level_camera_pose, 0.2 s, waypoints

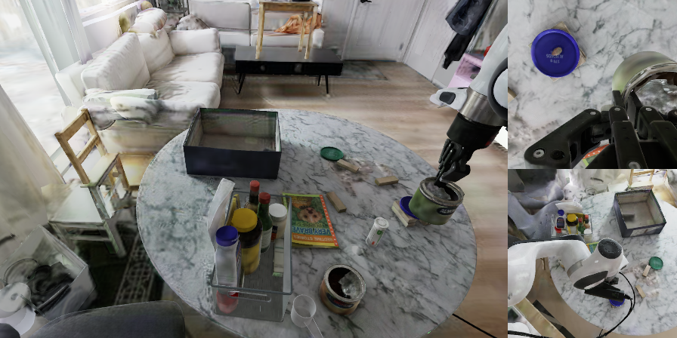R 448 393 465, 0 100 -1, -40 -1 -92, 11. Camera 597, 3 63 78, 100 -5 0
R612598366500600499460499408011

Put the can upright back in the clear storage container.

R601596362500600499460500408000
